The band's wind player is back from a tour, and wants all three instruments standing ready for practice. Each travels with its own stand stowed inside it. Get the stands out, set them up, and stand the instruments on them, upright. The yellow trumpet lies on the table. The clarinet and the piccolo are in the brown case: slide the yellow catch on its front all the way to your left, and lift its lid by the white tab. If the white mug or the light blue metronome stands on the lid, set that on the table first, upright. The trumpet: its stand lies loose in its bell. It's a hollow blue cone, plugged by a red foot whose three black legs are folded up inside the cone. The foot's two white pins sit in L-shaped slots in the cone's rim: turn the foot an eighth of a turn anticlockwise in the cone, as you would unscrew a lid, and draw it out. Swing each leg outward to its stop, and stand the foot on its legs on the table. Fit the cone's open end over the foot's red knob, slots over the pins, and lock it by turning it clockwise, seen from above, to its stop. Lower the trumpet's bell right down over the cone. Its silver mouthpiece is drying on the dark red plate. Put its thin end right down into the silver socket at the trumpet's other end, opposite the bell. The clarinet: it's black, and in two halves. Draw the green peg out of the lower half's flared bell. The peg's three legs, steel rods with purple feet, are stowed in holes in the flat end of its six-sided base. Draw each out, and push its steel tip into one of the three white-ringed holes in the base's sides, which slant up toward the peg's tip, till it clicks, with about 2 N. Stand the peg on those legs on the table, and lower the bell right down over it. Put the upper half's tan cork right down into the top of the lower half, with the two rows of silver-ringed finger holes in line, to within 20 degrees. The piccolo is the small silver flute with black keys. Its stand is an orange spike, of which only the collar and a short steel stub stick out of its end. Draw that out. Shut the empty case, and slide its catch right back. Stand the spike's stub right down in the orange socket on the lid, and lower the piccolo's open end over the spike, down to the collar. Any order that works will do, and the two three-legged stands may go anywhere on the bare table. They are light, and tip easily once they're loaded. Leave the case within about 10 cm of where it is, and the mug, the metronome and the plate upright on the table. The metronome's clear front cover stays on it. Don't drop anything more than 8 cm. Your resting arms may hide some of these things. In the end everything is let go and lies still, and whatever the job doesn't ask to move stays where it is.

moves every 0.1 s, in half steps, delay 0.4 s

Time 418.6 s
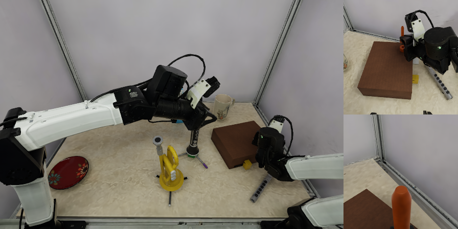C540 R607621378554514583584501445010 L530576347583545533537500407035

R494510500
R494514498
R496514499
R496510499
R496502501
R495498503
R495498503
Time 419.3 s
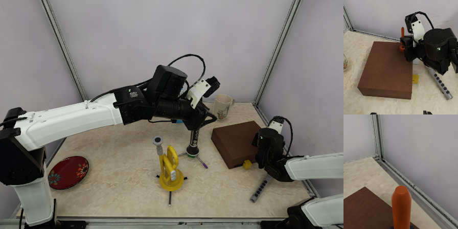C540 R607623377554515583584500445010 L530576347583545533537500407035

R496500501
R496500501
R496500501
R496500501
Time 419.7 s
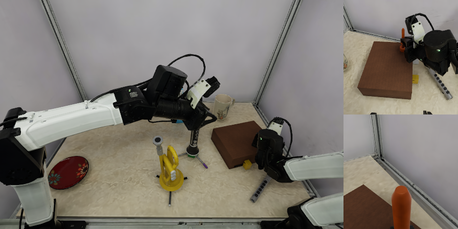C540 R607623377554515583583500445010 L530576347583545533537500407035

R496500501
hold
hold
hold
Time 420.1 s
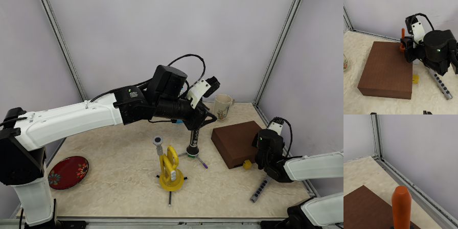C540 R607623377554515583583500445010 L530576347583545533537500407035

hold
R499504502
R499506502
R499508502
R500508500
R500508500
R501510498
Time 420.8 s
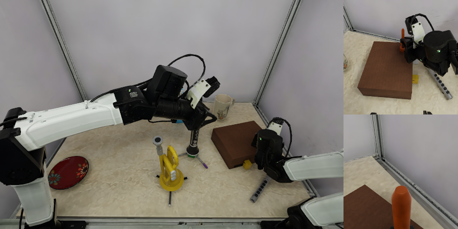C540 R606623377554515583584501445010 L530576347583545533537500407035

R501512498
R501516498
R498518499
R500500500500500500500
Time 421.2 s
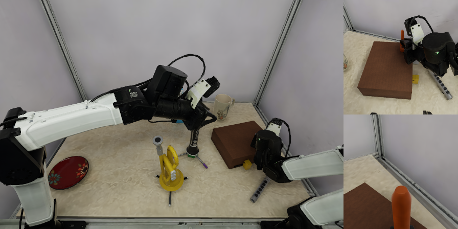C540 R606625378554515583583501445010 L530576347583545533537500407035

R500500500500500500500
hold
hold
R502502501496498501500
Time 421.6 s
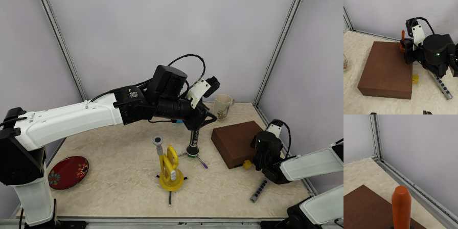C540 R607625377556512582582503444010 L530576347583545533537500407035

R504500499492496499500
R504502499492496499500
R502500501494496500500
R501504504496496501500
R501508504
R501508504
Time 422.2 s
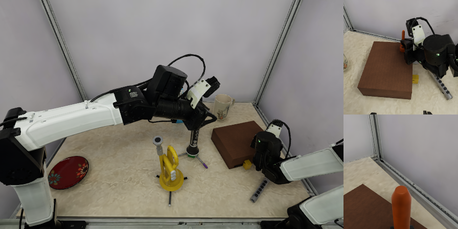C540 R607625377555514582583502444010 L530576347583545533537500407035

R501510504
R501514504
R501516504
R501518503
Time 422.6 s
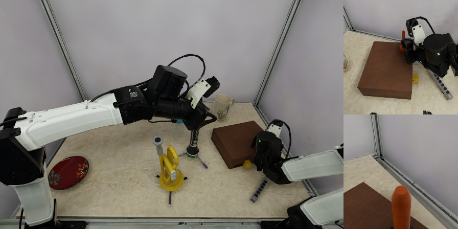C540 R607625377555514582583502444010 L530576347583545533537500407035

R501518503
R501518503
R501520503
R501514503
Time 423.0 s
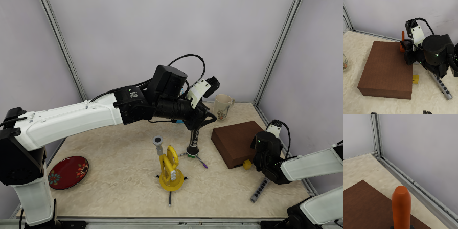C540 R606627377555515582583500444010 L530576347583545533537500407035

R501506503
R502506501
R502506501
R502506501
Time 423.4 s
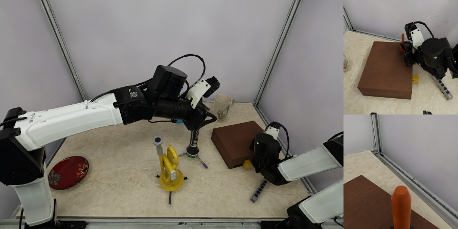C540 R606629377555515582583500444010 L530576347583545533537500407035

R502506501
R500506500
R500506500
R499506502
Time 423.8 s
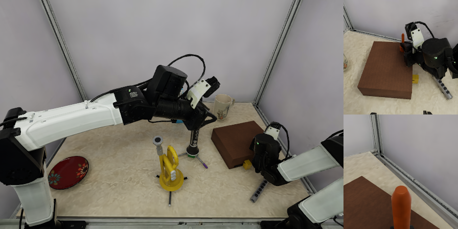C540 R607629377555515582583501444010 L530576347583545533537500407035

R500506500
R502506501
R502506501496500499530
R502506501496500499530
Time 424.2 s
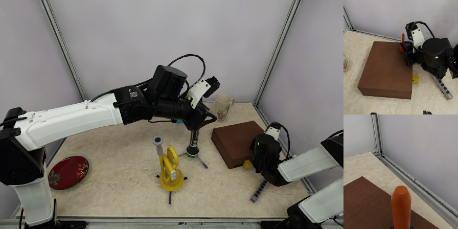C540 R607629377554514583583502445010 L530576347583545533537500407035

R500504500496500499522
hold
hold
R498496499
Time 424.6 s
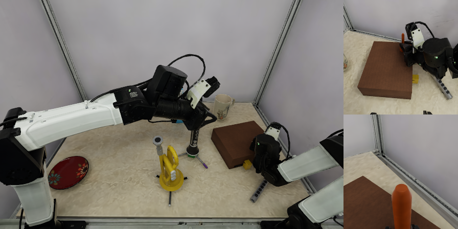C540 R607630378554515583584502445039 L530576347583545533537500407035

R500494500
R487482483
R475472468504500501500
R465462453
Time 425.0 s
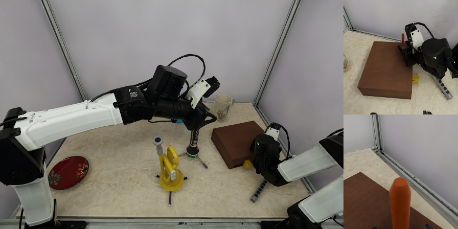C540 R607631377554516583584500445040 L530576347583545533537500407035

R469466441501504503500
R489490444491506503510
R503508453482506504510
R522524459465506518506
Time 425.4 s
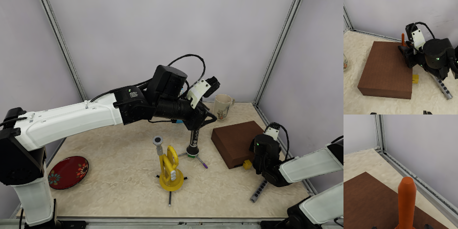C540 R602626375551515585586503448040 L530576347583545533537500407035

R528532461452504530500
R522530454439500545500
R520540441425500553500
R503556427414496556500
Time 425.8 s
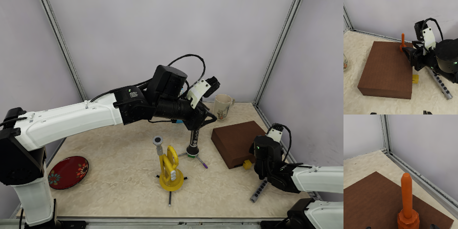C540 R601624368550520584585506448049 L530576347583545533537500407035

R492562415411498559500
R482566410408500560500
R476566408410504561500
R468566411410508561500
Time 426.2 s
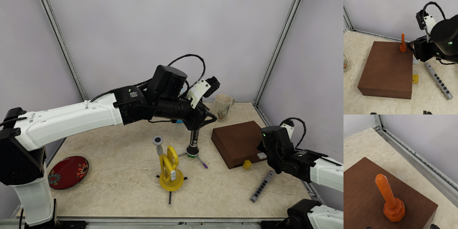C540 R605624365543550575582513444049 L530576347583545533537500407035

R464562412413510559500
R458552417417512559500
R457542420424514557500
R459526434439512549500
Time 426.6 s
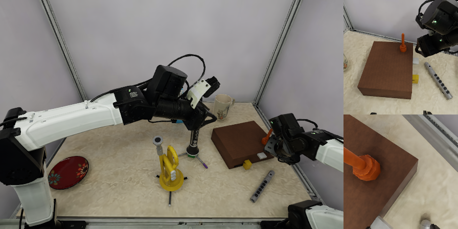C540 R606632356529582550577511437049 L530576347583545533537500407035

R464514444451510540500
R472500463470504528500
R480494478482500517500
R487490487491496509500
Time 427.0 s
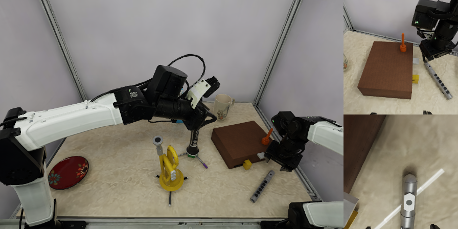C540 R602643344505600507567502426049 L530576347583545533537500407035

R492490493494496506500
R494492494494496504500
R495492496497496503500
R497494497
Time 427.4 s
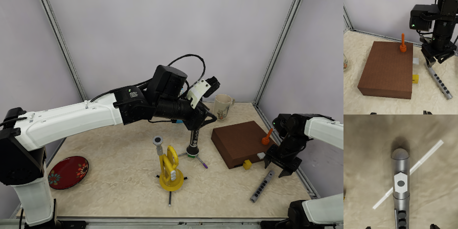C540 R600645341496600497565501424049 L530576347583545533537500407035

R497496497
R499498497
hold
hold
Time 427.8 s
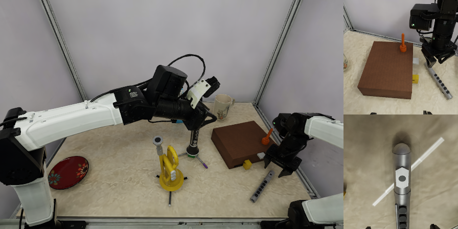C540 R599644340494600496566501425049 L530576347583545533537500407035

hold
hold
R497516501
R495532503
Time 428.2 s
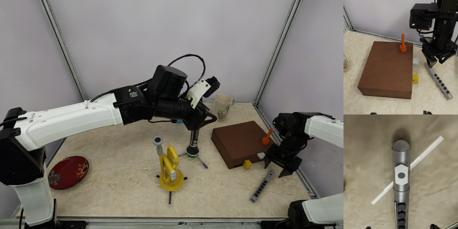C540 R599644340493600495566501425049 L530576347583545533537500407035

R494546498
R496558494
R494558494499502502500
R494552498
R494538500
R494534500
R494532498
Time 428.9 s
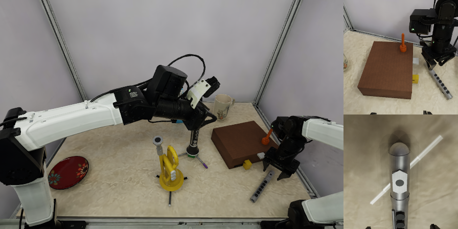C540 R599649339493600494566500425049 L530576347583545533537500407035

R494536494
R494532492
R496530494
R496528494
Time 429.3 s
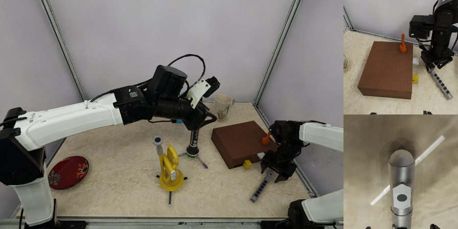C540 R599653340493600494566501425049 L530576347583545533537500407035

R494532492
R495528490
R494522492
R496516494
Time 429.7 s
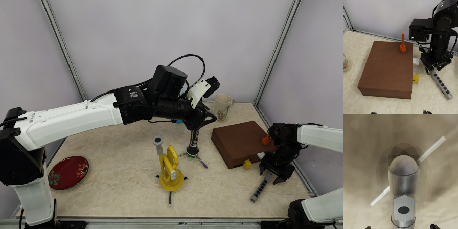C540 R598656340493600495567501425049 L530576347583545533537500407035

R496514492
R497514491
R497514491
R497512491
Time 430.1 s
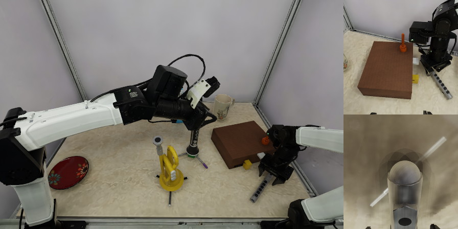C540 R598658340493600495567501425049 L530576347583545533537500407035

R497506495
hold
hold
hold
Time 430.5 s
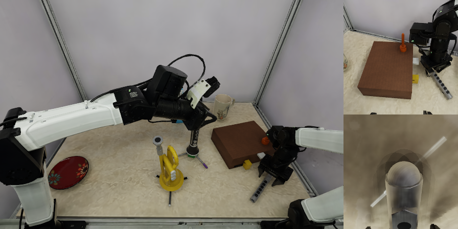C540 R598659339493600494566501425049 L530576347583545533537500407035

hold
hold
R501500498500500500462
R501500498500500500462
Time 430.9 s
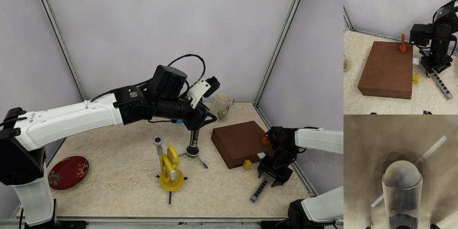C540 R598660339493600495566501424049 L530576347583545533537500407035

R501500498500500500476
R500500500500500500490
R500500500500500500490
R500500500500500500490
hold
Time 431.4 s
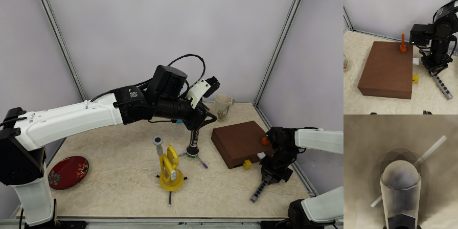C540 R598660338493600494566501424021 L530576347583545533537500407035

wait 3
R501470498
R499440496
R501408503505498497490
R503386511511494493490
R507372523528486484490
R513368525542478476490
R520366530555472468490
R525362538565470463490
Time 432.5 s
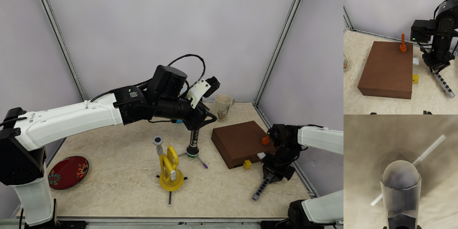C540 R598653339493600496566502425021 L530576347583545533537500407035

R528362547571468458490
R532362555574466455490
R533358559577466452490
R532350570583466452490
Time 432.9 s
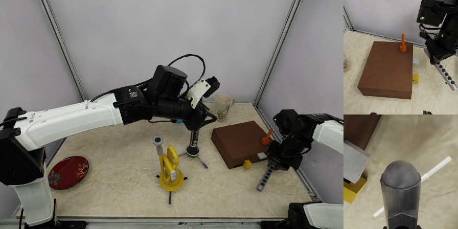C540 R597632343500598521575514435021 L530576347583545533537500407035

R532338576587468453490
R532326582594468453490
R529318583596468454490
R525312584599468455490
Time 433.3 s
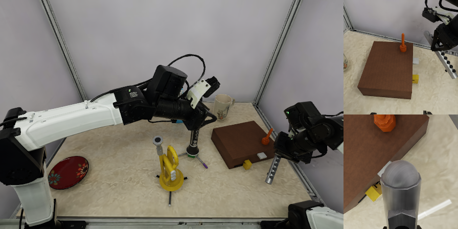C540 R598616347509586551588517456021 L530576347583545533537500407035

R525324590594472458490
R518340597591472461490
R513364608580476468490
R510378615574480474490
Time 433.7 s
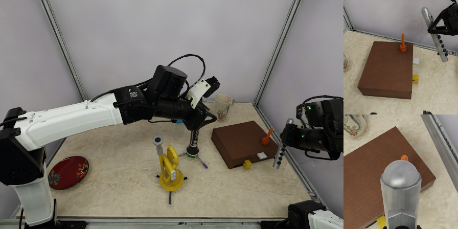C540 R601597355510559580596513477021 L530576347583545533537500407035

R505398605566484480490
R504410588560488484490
R503430556552492488490
R504438531549496491490
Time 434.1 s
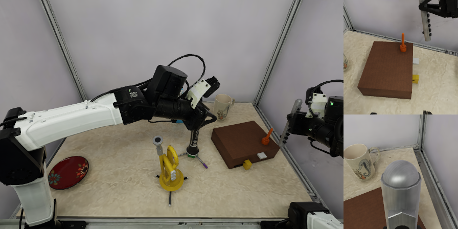C540 R605586366510534594599505488021 L530576347583545533537500407035

R504444518544498494490
R504454512538500494490
R506440508536500493490
R506426506536502493490
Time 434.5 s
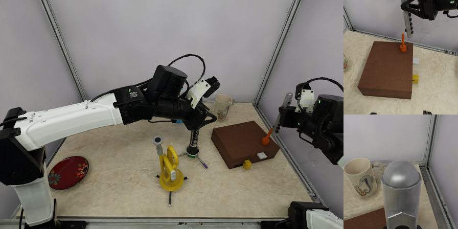C540 R604589377505525597600503494021 L530576347583545533537500407035

R507416504534502492490
R507416504534502494490
R508424503530502493490
R507426504530502493490
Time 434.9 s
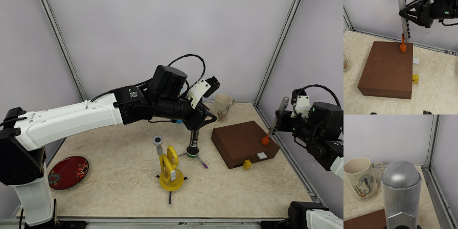C540 R604594377504523597600503495021 L530576347583545533537500407035

R507430504527502494490
R507438504525502496490
R505450504518502497490
R503460503515500499490
